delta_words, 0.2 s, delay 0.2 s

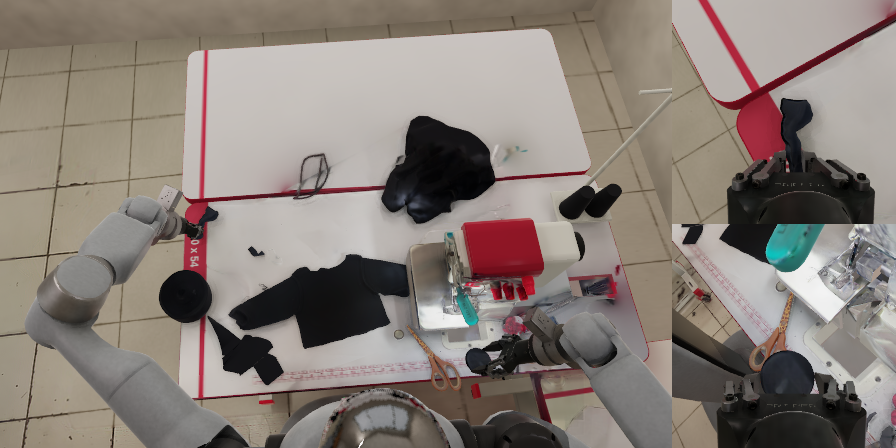R 325 1233 167, -49 87 -1, 55 32 77, 65. L -394 1295 530, 15 94 31, 90 0 -44, 19. Camera 1326, -1 92 39, 100 1 0

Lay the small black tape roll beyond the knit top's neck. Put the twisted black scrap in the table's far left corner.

R left 130 up 2 near 15 tipaway 2 tipleft 1 close 41 L left 4 down 14 away 4 ccw 1 open 19
